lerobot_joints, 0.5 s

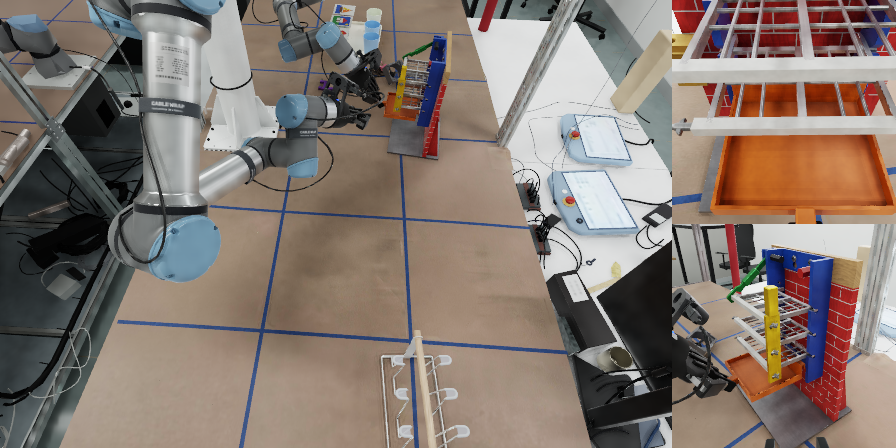R joints 32 -93 117 -19 86 27, 440 -235 276, 58 65 -50, 74 -67 0, 32. L joints -21 -132 -92 -105 -67 -65, 511 24 128, 64 -8 -76, -13 -99 -1, 14. Camera 403 -1124 972, -2 58 -82, 100 6 1
{"right_j1.pos": 32.4, "right_j2.pos": -92.5, "right_j3.pos": 117.3, "right_j4.pos": -19.5, "right_j5.pos": 86.4, "right_j6.pos": 26.6, "right_grip.pos": 36, "left_j1.pos": -21.3, "left_j2.pos": -132.3, "left_j3.pos": -92.1, "left_j4.pos": -104.9, "left_j5.pos": -66.6, "left_j6.pos": -65.2, "left_grip.pos": 16}

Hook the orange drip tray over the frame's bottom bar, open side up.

{"right_j1.pos": 32.4, "right_j2.pos": -92.5, "right_j3.pos": 117.3, "right_j4.pos": -19.5, "right_j5.pos": 86.4, "right_j6.pos": 26.6, "right_grip.pos": 36, "left_j1.pos": -21.8, "left_j2.pos": -132.6, "left_j3.pos": -91.5, "left_j4.pos": -105.3, "left_j5.pos": -67.0, "left_j6.pos": -64.9, "left_grip.pos": 0}
